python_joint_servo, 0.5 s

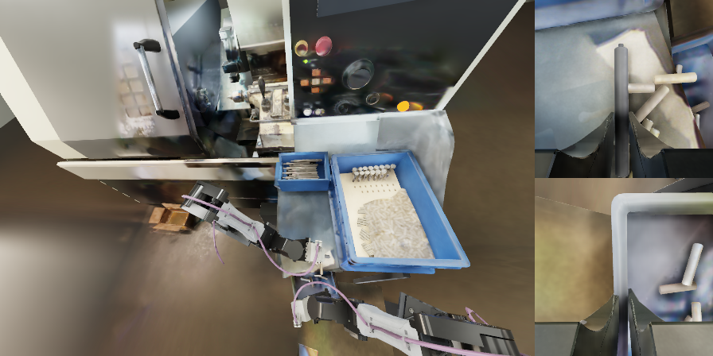R joints 108 113 44 14 -2 -18, -113 -37 -57, -21 54 -82, 82 55 15, 7. L joints -90 96 34 21 -13 -9, 32 24 20, 23 -74 -63, -96 -27 -3, 12. Camera -51 -5 805, 37 39 -84, 43 -88 -22
right.servo_j([1.884, 1.980, 0.773, 0.246, -0.031, -0.306])
right.gripper.move(0.007)
left.servo_j([-1.572, 1.667, 0.591, 0.371, -0.231, -0.157])
left.gripper.move(0.012)

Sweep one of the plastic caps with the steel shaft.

right.gripper.move(0.000)
left.servo_j([-1.722, 1.718, 0.659, 0.313, -0.411, -0.344])
left.gripper.move(0.000)
